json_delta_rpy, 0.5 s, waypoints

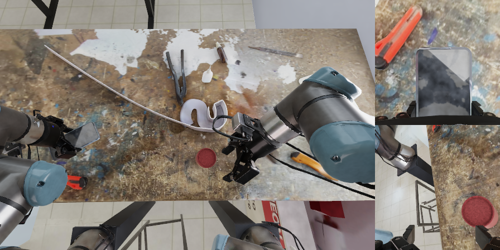R 294 -153 197, -44 47 -77, 82 -14 -55, 88. L 391 371 91, 0 0 -100, 88 48 0, 78. Camera 294 -38 682, 25 -1 -97, -1 -100 1

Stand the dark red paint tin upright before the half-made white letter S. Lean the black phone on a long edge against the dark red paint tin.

{"right": {"position": {"x": -3.1, "y": -8.6, "z": 40.7}, "rotation": {"roll": 0.1, "pitch": 12.8, "yaw": -18.9}}, "left": {"position": {"x": 0.0, "y": 0.0, "z": -0.1}, "grip": 0.63}}
